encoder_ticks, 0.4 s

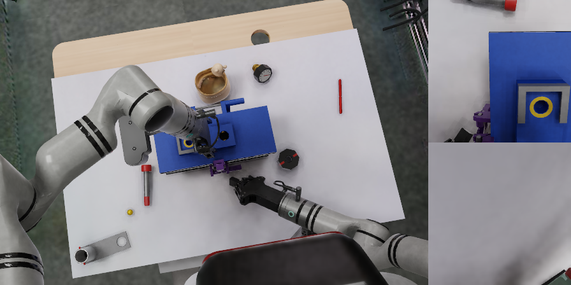R joints 2 113 -162 -44 -156 37 37, 224 -24 36, 53 71 -47, -43 70 57, 0. L joints -60 -102 135 70 -71 -67 -148, 321 17 147, 0 -27 -96, 100 1 0, 59. Camera 155 35 984, 18 -3 -98, -17 -98 0
2075,3334,202,1546,276,2469,2473,0,1362,889,3582,2847,1239,1285,359,59

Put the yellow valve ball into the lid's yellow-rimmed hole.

2075,3334,202,1546,276,2469,2473,0,1360,901,3576,2862,1234,1276,352,59
